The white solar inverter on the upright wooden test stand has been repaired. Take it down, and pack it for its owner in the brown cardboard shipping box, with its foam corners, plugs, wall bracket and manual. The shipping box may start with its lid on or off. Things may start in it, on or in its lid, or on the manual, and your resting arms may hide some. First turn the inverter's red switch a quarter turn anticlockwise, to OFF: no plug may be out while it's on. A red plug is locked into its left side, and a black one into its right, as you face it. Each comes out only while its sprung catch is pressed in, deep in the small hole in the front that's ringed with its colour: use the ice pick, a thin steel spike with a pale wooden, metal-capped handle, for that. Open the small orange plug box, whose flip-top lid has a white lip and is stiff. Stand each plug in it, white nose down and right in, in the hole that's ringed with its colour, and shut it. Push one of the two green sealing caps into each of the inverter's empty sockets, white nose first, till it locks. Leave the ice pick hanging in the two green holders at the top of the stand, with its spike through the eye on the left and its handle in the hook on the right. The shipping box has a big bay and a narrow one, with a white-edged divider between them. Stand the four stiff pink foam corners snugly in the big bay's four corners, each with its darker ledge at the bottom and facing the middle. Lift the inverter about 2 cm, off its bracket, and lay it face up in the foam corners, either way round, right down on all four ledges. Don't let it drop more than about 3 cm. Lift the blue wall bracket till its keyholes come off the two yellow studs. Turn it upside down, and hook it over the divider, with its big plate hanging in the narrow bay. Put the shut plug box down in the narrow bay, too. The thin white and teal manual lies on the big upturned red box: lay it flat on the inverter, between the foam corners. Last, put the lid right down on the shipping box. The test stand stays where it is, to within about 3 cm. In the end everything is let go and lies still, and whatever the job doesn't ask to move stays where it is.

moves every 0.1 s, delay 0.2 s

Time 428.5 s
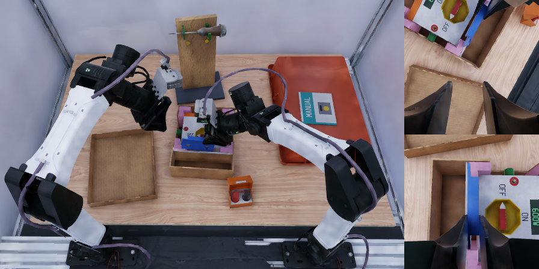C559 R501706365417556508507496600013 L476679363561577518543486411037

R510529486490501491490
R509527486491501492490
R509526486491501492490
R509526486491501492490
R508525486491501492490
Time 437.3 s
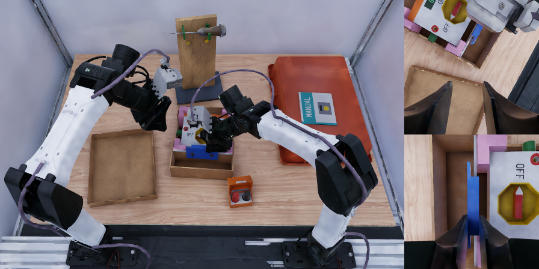C559 R503714362430571504508503600013 L476678363561577518543487411037

R502525501501501498490
R501525500502500498490
R501524501
R501521501
R501517502
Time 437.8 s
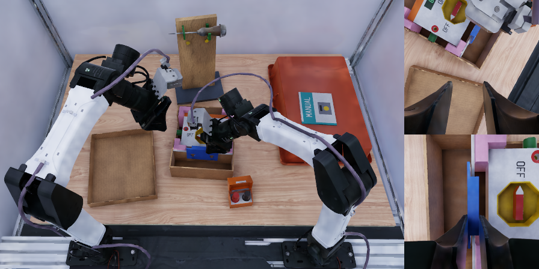C559 R504717362430572505508501600013 L476678363561577518543487411037

R501516501
R501516501
R501516501
R501516501
R501515501
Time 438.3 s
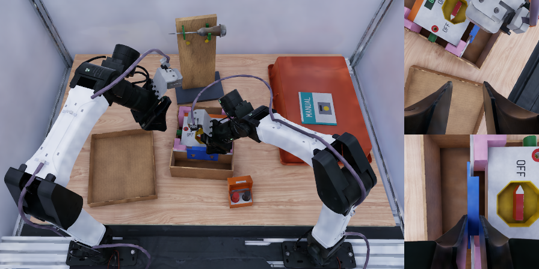C559 R504718362430571506508500600013 L476678363561577518543487411037

R501511501
R500505500
hold
hold
hold
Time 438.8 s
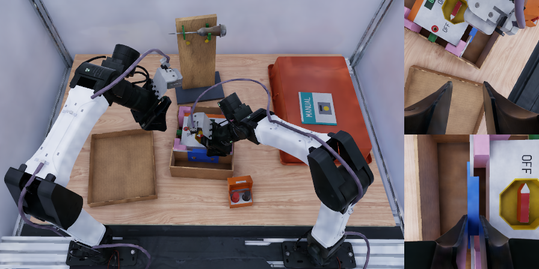C559 R504722362431572506508500600013 L476678363561577518543487411037

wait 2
R500500500500501500514 L503511489501502497500
R501500500500501500509 L505521479503503493500
R501500500500501500508 L507530469504504491500
R501492498 L511531467505505489509
R502484497 L518529471507506487509
R502477497 L520532474506506486506
R506469496497502499506 L522535475506506486505
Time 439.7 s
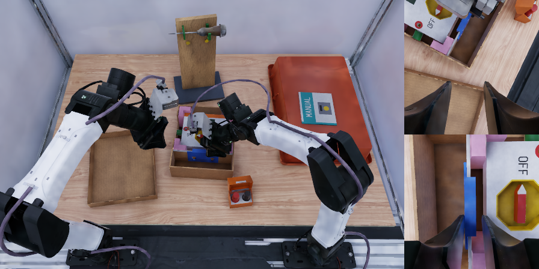C559 R504722363431572507509499600022 L476687352568571520539488409046

R509461497497504499506 L523534476506506486505
R513457496497506499505 L524533477506506486500
R515464493494509498500 L527532479506506486505
R515474492492513496500 L529532482506505486505
R516484492490515495500 L530532483506505486500
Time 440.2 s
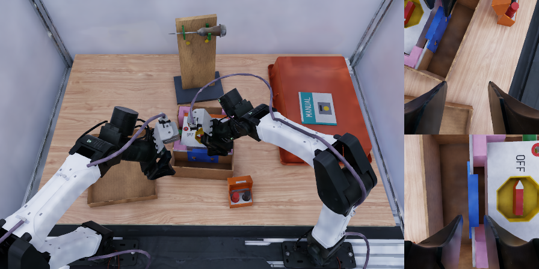C559 R505715362433574507511501599027 L483700340579558518530490405051

R516488492489517494494 L531531485506504485505
R515487492489518494494 L533530487507504485500
R514485492489518495495 L534528489508503485500
R513483493490518495495 L536527493508502485500
R513482493490518495500 L536527497508501485500
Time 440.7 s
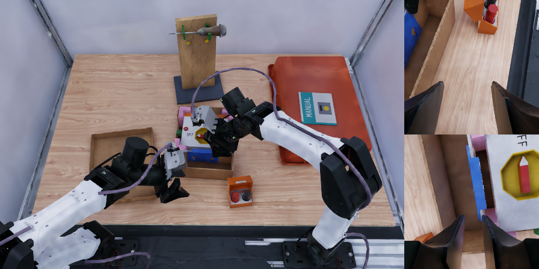C559 R510715359440580509529511595022 L493714330588545513519491402059

R512483493491518495500 L536525499509500485500
R513483492490518495500 L537521500510499484500
R513484492490518495500 L538517500511499483500
R513483492490518495500 L538511502512498481500
R514484490489520494493 L537506506511497483500
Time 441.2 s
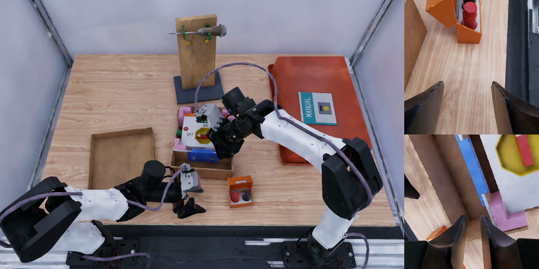C559 R514715357448585510548519586018 L506730325593536507511492401059

R516485489488522493493 L536500509510496485500
R518486488486524492492 L525492511507495489500
R519486487486525492500 L515492510504495493500
R520487487485526491500 L505493508502495496500
R522489488484527491500 L501496505501496497500
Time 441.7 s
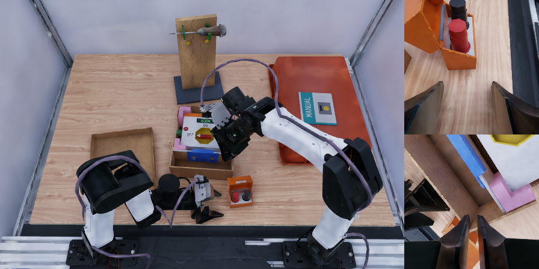C559 R518714354458590509567524570007 L517734325597523509509499400059

R523489488484528490493 L500499504501496499500
R523491488484528490493 L500500504500497499500
R522493487484526490500 L499502502
R520494487484523490500 L499503501
R518494489486520491500 L499504500
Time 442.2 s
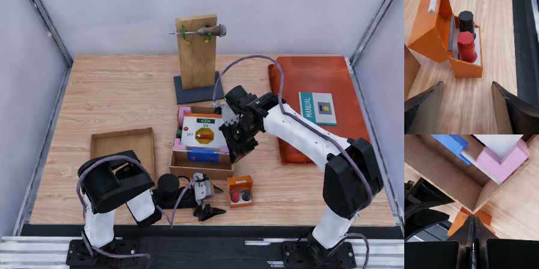C559 R523713350469595506586526544000 L518732327597520512512501401059

R513494492489515493500 L499503499
R513495491490514494500 L499502499
R513494491490514494500 L499501499
R514494491489515493500
R514495492489514493500
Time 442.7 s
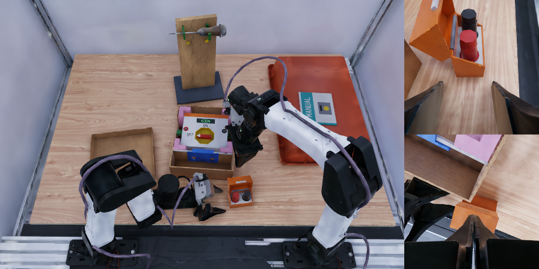C559 R526713348475597500593525526000 L518733327597521513513500401059

R511495493491510494500
R509494495493507496500
R508493496495505497500
R507493497496504497500
R506493497497503497500
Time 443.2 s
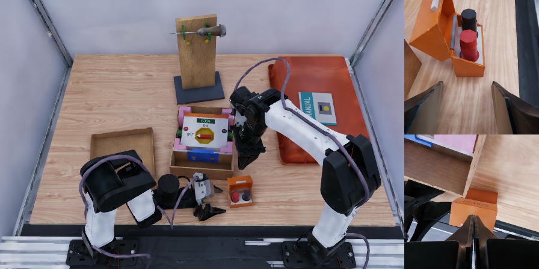C559 R528713347478597496596522515000 L518733327597521513513500401059

R505494497497502498500
R505497497497501498500
R504500497497500498500
R502501498
hold
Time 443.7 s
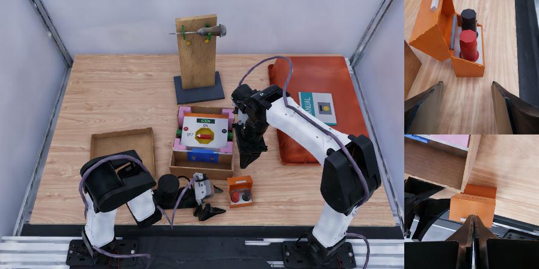C559 R530711346480598494597521512000 L518733327597521512513500401059

hold
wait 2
R499506500 L505503500
R499512500 L511505500
R499518500 L516506500
R500524500 L520507502
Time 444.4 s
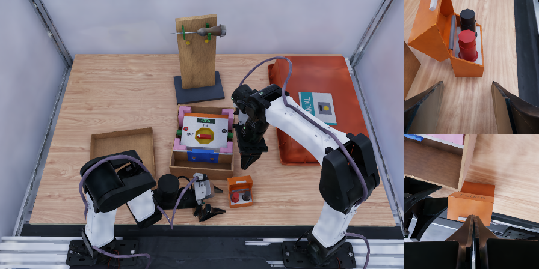C559 R530712346481598493597520512000 L518733326597521512512500401059

R500526499 L519504505
R499525500 L516503507
R499522501 L513502507
R499518501 L511502506
R500516500 L508502504
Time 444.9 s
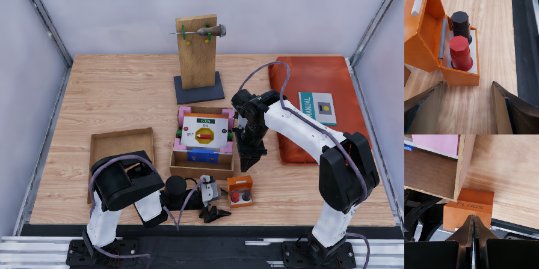C559 R530717346481598493597520512000 L523735326597521510511500401059

R500516499 L506502504
R501518498 L506502504
R501519498 L506502503
R501517498 L505502503
R501514498 L504502503
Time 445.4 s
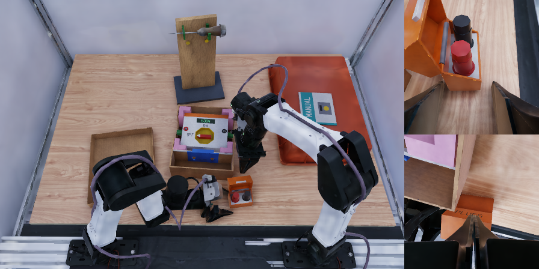C559 R530720346480598494597520512000 L524735326597521511511500401059

R501511498 L502501502
R501509498 L501502502
R501509497 L500502501
R501508497
R500505499
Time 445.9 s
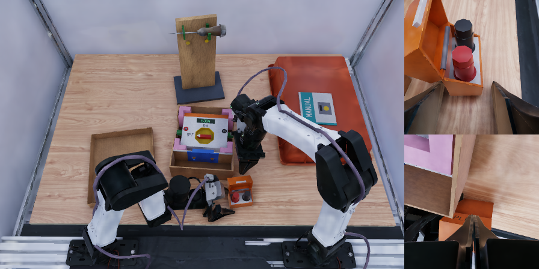C559 R530723346480598494597520512000 L525735327597520512512500401059

R500502500
L499502500
hold
hold
hold
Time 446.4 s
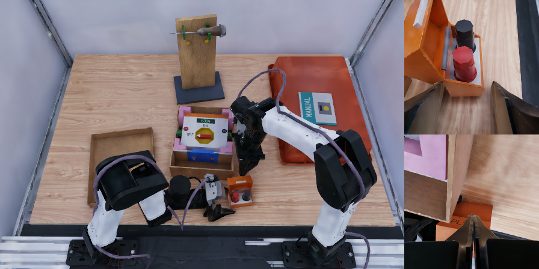C559 R530724346480598494597520512000 L525735327597520512512500401059

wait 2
L499501499499500501460
L499501499499500501460
L499501499499500501460
L499501499500500501463
L499501499500500501463
L499501499500500501463
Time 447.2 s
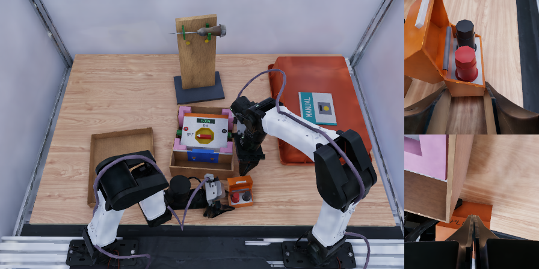C559 R530724346480598494597520512000 L525735327597520512512500401038

R501498494
R501495489 L499501499
R501491486502501501500
R500484486506501502500
R499479484512502503500
R499478482515504503500 L498501500
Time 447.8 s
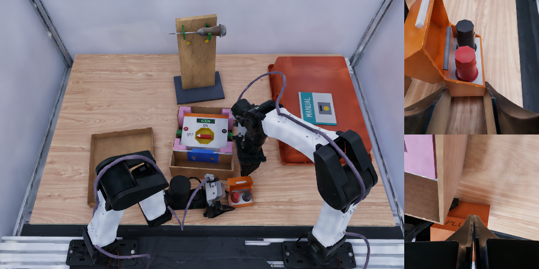C559 R531725344481598495597519513000 L525735327597520511512500401038

R500482481518506504500 L498502501
R500486481519507504500 L498501501
R500492483520508504500 L498502501
R500495484521508504500 L498501501
R500499486521509504500 L499501501
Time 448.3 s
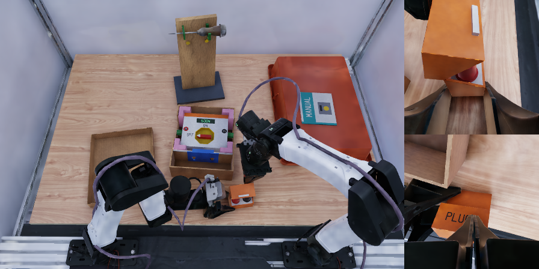C559 R533719336478596518597519515000 L525735327597521511511500401038

R500501489520509504500 L499501501
R498500496516509504500
R498500502514509504500
R497500504513508504500
R498502503514507504500
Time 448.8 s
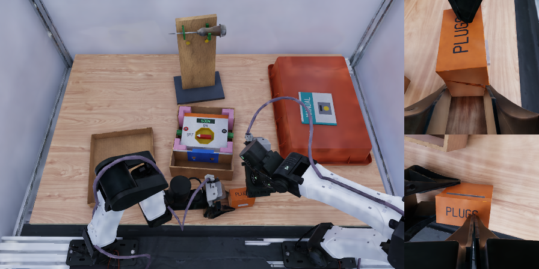C559 R534720329476590538597519516000 L525735327597521511511500401038

R498500505511506503500
R498502503509506503500
R498505502507506503500
R499506501507505502500
R499506500505504502500
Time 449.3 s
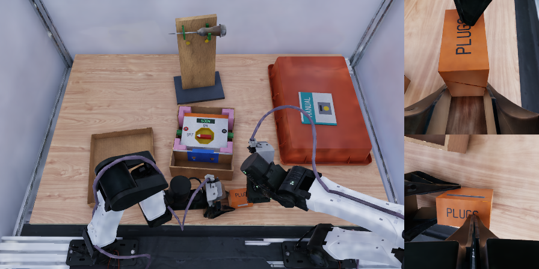C559 R533720329476583549597520515000 L525735327597521511511500401038

R500506500502504501500
R500506500500503500500
R501507500
R501507499
R501507499
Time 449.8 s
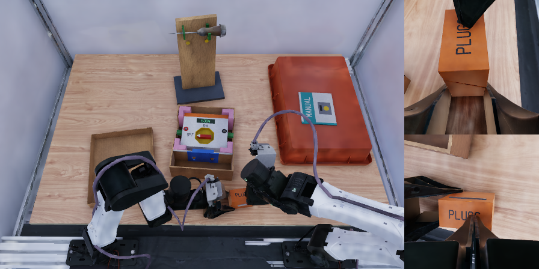C559 R533720329475580554597521514000 L525735327597521511511500401038

R501506499
R502505499
R502505498
R502505498
R502504498
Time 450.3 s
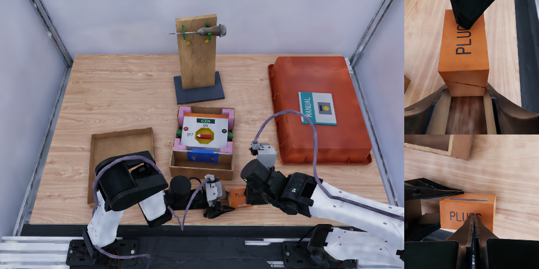C559 R532720329475580555597522513000 L525735327597521511511500401038

R502504498
R502504498
R502504498
R502504498
R502504498
R502504498
R502504498
R502504498
R502495498 L499501499499500500519
R502486498 L499501500499500500519
R501486498498500496519 L485496499500500500518
R498486499498500494519 L472491494
R497487500498499494517 L471490493
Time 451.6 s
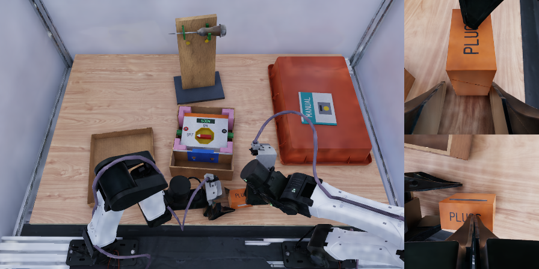C559 R533720329476581554597521512001 L524735328597521514515500401055

R498490502499500493533 L472481494500503498500
R497490502499500494531 L480475495501504497500
R498491502500500494523 L482471495502504496500
R501493503500500493533 L489465496503505494500
R502492503500501494532 L497463498505506492500
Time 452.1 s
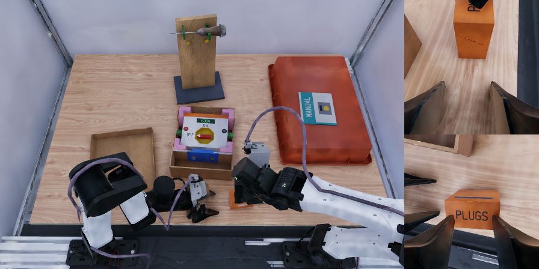C559 R531719328481584551598514513049 L510734326595528516518496402055

R502493503500501494523 L500466498505506493500
R502494503500501495500 L501469498505506493500
R499493503500500497500 L502472498505505493500
R496492502 L502473499505505493500
R493490502500500500500 L503473499505505493500
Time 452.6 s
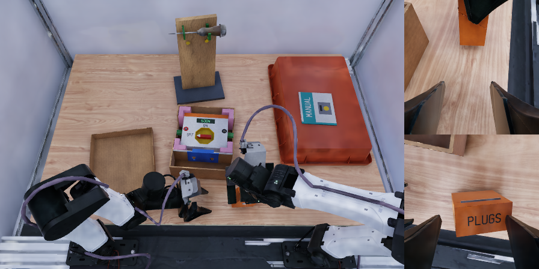C559 R532720329488585551599506512080 L506728325595528515517496402055

R492490501 L504472501506505492500
R489490502499499499506 L506473501507505492500
R488491502498499497506 L508476501507505492500
R491492503499500497505 L509477501507505491500
R494492503 L510476502507504491500
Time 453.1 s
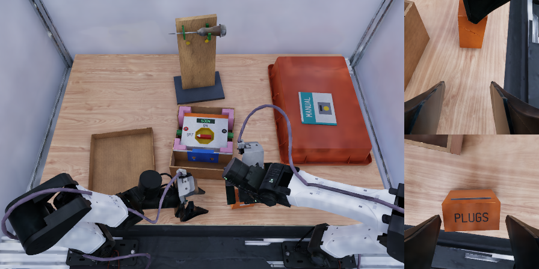C559 R531720329492587549599502513085 L504727324594530514517494402055

R497491503 L511474503508504490500
R496489504502500503500 L511474503508504490500
R495489505503500503500 L511474503508504490500
R495489505503500503500 L511475504508503490500
R495490505503500503500 L509477505507502491500
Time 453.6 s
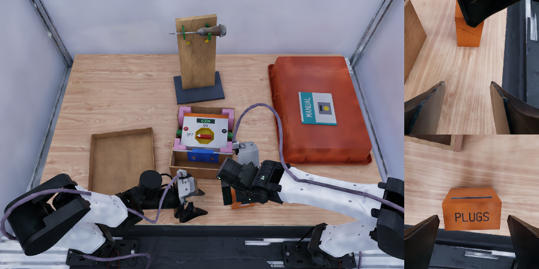C559 R531721328495588547599498513085 L504726323595529512514494401055

R497492504502500502500 L508481506506501493500
R499494502 L506487505504500495500
R500496502 L504491505502499497500
R501498501 L503495504
L501499503
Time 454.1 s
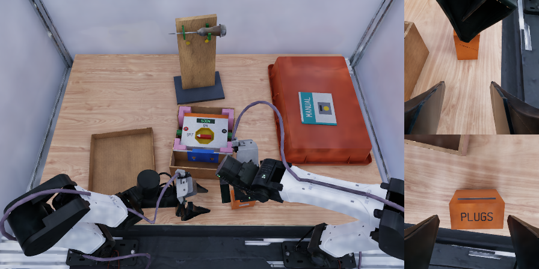C559 R529718329493587549599501513085 L506721324597521511512499401055

L500501502
L499503501
L499503501
L499503501
L499503501
L499503500
L499503500
L499503500
L499503499
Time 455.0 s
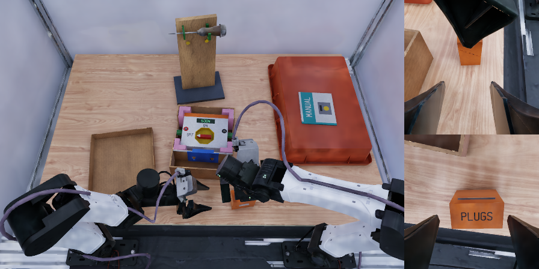C559 R529718329493587549599501513085 L507720325597520512512500401055

L499503499
L499502499
hold
hold
hold
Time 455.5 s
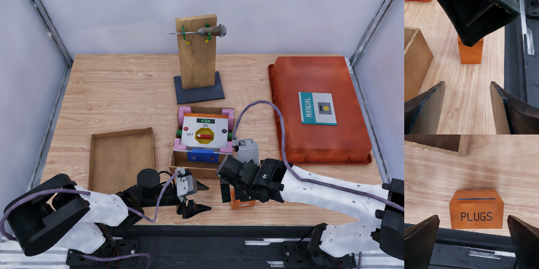C559 R529718329493587549599501513085 L507721325597521512513499401055

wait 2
R501505500
R501510500
R502513500
R502516499
R502517499
R501516500
R500516501
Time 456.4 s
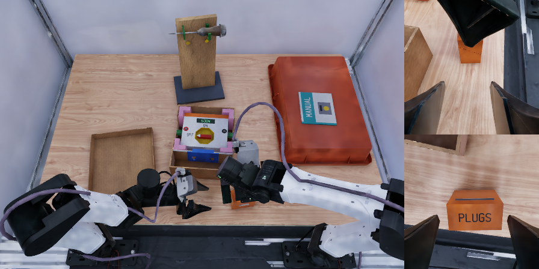C559 R530720329493587549599500514085 L506721325597522512513499401055

R500516501
R500513501
R500511501
R499508501
R500508501
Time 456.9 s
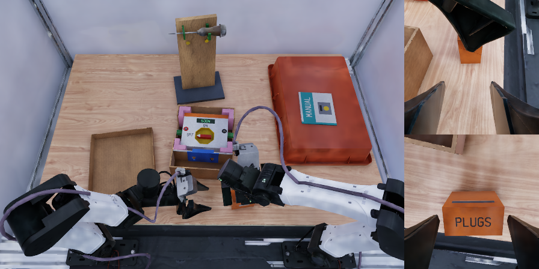C559 R530723329493587549599500514085 L506721325597521512513499401055

R501508500
R501508500
R501508500
R500505500
R500503500
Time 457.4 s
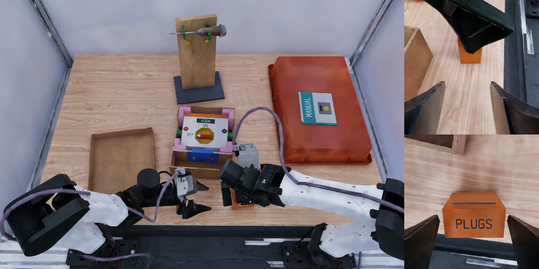C559 R530724329492587549599501514085 L506721325597521512513499401055

hold
hold
hold
R500500500500499500460 L485500503497497503500
R500500500500499500460 L471500506494493505500
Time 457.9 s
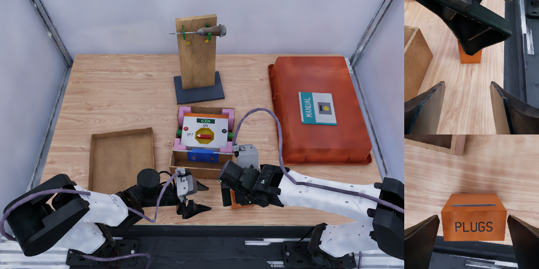C559 R530725329493587549599501514085 L506721325597521512513499401055

R500500500500499500460 L459501508491491508500
R500485500500500500460 L454509503487491510500
R499470500500500500460 L453522498482492514500
R499455500500500500460 L452529495479493516500
R497456501 L466528491482496514500
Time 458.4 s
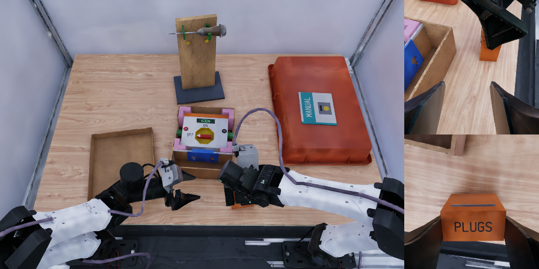C559 R531725329494587549599499514070 L494713332594521526528497404055

R489454507501501502490 L468522492483497513494
R487458511501503501490 L468514495484497511494
R481455516501504500490 L461508500485494511495
R484465513501504501490 L471506498488497508500
R484469514501505500490 L474505493488499507500
